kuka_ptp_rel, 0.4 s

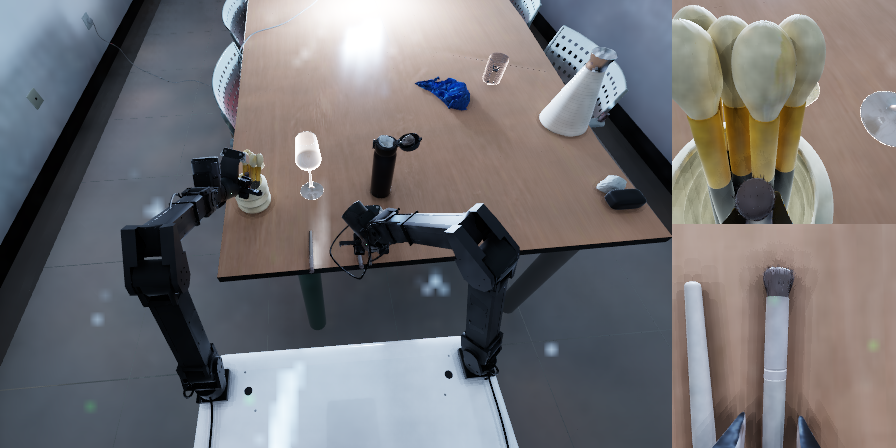R joints 38 107 64 -28 17 39, 337 -100 13, 41 -3 -91, -6 -100 1, 24. L joints -2 108 76 -4 19 15, 519 237 121, 74 -34 -58, -42 -91 1, 10. Camera -179 22 881, 57 -3 -82, -8 -100 -2

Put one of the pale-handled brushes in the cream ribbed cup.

R: PTP_REL {A1 -0.06, A2 -0.05, A3 -0.04, A4 0.05, A5 -0.06, A6 -0.23}
R: GRIP(0.0)
L: PTP_REL {A1 -0.09, A2 -0.01, A3 -0.21, A4 0.27, A5 -0.14, A6 -0.09}
L: GRIP(25.1)
